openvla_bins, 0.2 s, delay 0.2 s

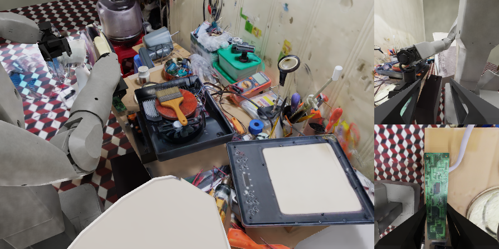R -305 -106 1185, -12 53 84, 85 -38 36, 39. L -482 -259 1057, 55 58 -60, -83 41 -37, 61. Camera 835, 0 -67 -74

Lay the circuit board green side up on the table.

129 129 131 130 129 129 73 128 128 128 128 128 128 176
